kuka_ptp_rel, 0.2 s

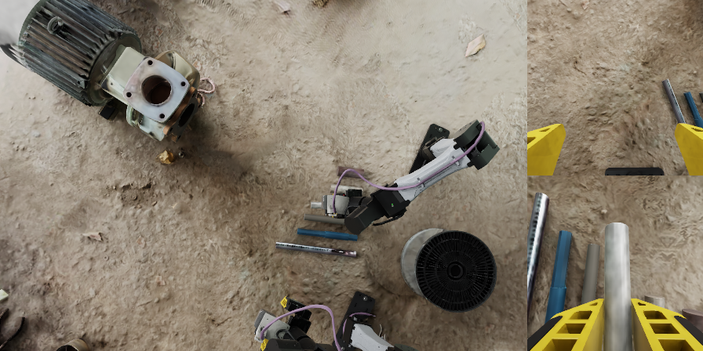R joints 61 94 63 -33 20 33, 231 -2 106, 50 21 -84, 41 -91 2, 21. L joints 12 76 98 -84 6 12, 272 352 311, 47 0 -88, -2 -100 -1, 94. Camera 422 111 1404, 4 -8 -100, -90 -43 0

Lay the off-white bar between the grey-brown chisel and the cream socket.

R: PTP_REL {A1 2.90, A2 -0.94, A3 -2.46, A4 -0.64, A5 1.33, A6 2.94}
R: GRIP(0.0)
